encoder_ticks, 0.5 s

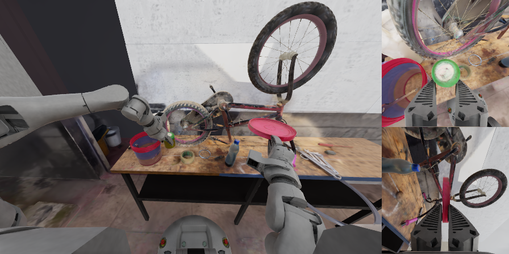R joints -111 -23 -25 -152 -117 -57 32, 281 -351 328, 88 -47 -1, 1 0 100, 18. L joints -18 67 89 -117 -128 50 48, 434 177 193, 46 -16 -87, -36 -93 -2, 64. Base. Camera -112 25 627, 86 0 -51, 0 -100 0
789,1787,1768,320,715,1394,2407,18,1846,2814,3056,721,588,2621,2594,64,0,0,2048

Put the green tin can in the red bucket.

789,1787,1768,320,715,1394,2407,0,1783,2855,3014,787,626,2742,2498,26,0,0,2048
